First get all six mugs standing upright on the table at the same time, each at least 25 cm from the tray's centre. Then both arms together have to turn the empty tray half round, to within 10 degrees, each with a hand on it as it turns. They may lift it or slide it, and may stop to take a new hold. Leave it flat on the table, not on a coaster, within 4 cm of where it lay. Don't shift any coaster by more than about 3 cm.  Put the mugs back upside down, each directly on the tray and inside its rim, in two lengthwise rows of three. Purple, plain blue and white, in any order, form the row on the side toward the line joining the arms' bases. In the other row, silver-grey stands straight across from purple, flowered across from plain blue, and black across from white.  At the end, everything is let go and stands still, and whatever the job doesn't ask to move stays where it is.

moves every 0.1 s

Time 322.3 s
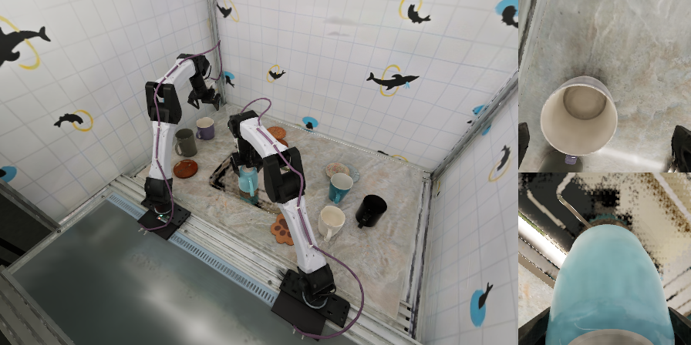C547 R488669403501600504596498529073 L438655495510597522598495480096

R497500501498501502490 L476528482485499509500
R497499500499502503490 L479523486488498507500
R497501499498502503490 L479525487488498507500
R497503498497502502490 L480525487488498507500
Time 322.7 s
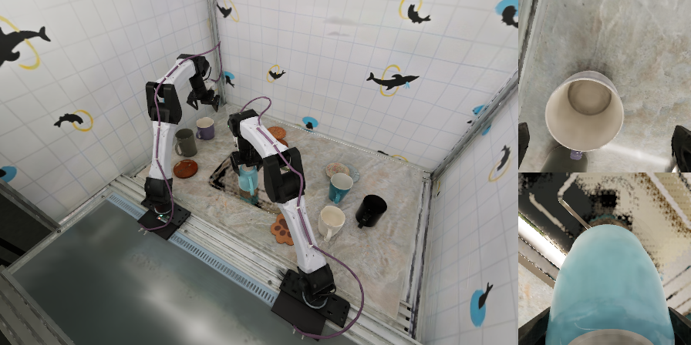C547 R488668404501600505596498529073 L436656494507598520598497480096

R498503498497502502490 L482523487488498506500
R498503499498502502490 L488518489491499504500
R498502499499501502490 L495508492495500502500
L499500496
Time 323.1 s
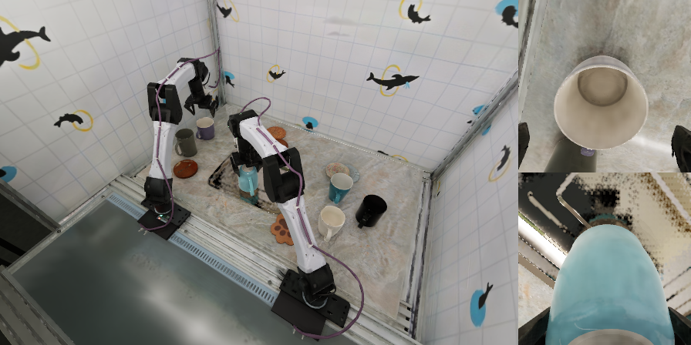C547 R488669404501600503596498529073 L432662491503599512598499481096

L501500497
L501499498
hold
hold
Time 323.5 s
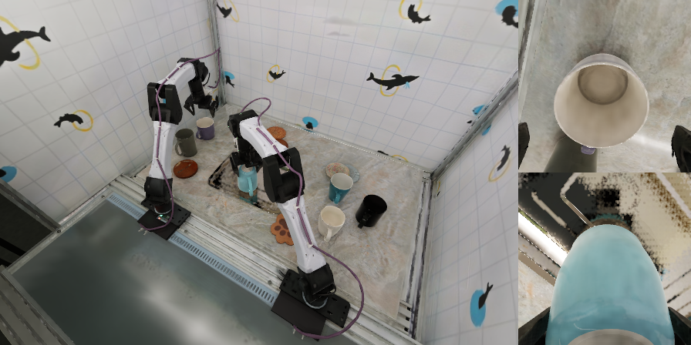C547 R488669403500600503596500529073 L432662491503599511598499481096

hold
hold
hold
hold
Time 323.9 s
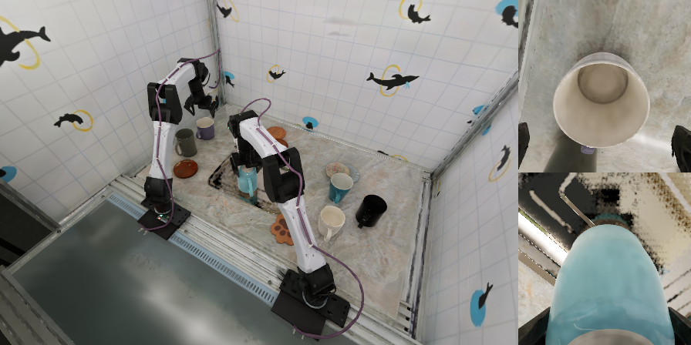C547 R488669403500600502596500529073 L432662491503599510598499481096

R499499502 L501498500
R499498502 L501498500
R499498502 L501498500
R499498502 L501497501
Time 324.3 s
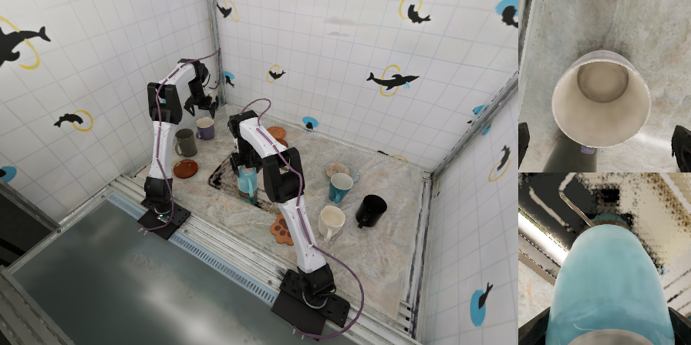C547 R488669403500600502596500529073 L432663490502600509598499481096

R500498502 L501496502
R500498502 L501496502
R500498501 L501496502
L501496502
L501496502
R500504501499500500490 L500506502499500500500
R499510502498500499490 L500516502497500500500
R499512502497500499490 L500528502495500501500
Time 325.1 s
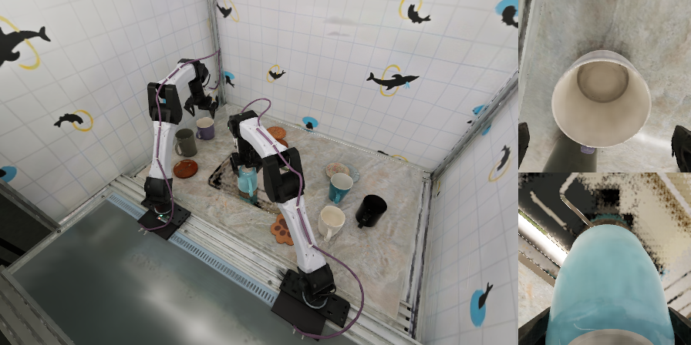C547 R488670403500600502596500529073 L432663490502600509598499481096

R498515503497500499490 L500539501492500501500
R499514502497500499490 L500548500490500502500
R499512501497500499490 L500554500488500502500
R499508501 L499546499490500502500
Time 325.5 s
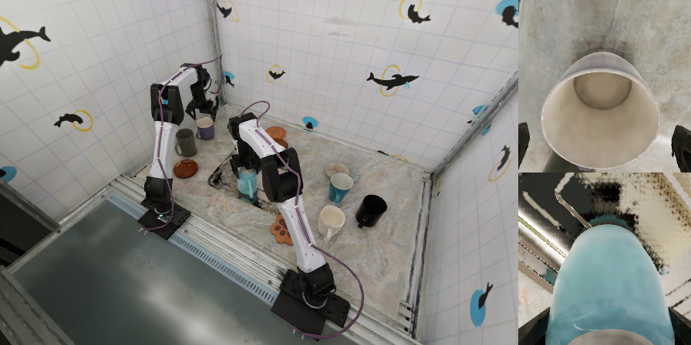C547 R487673404501600501596499529073 L432670491501600505598499481096

R499506501 L499534499492500502500
R499505501 L499522500495500501500
R499505501 L499519500496500501500
R499505501 L499519500496500501500
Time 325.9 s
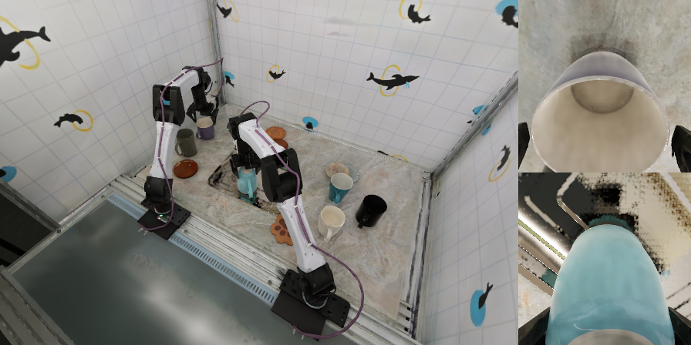C547 R487673405500600501596499529073 L432672491501600503598500481096

R500505498 L499519500496500501500
R501503497 L499518500496500501500
R501502496 L499512500
R501502497 L500504501
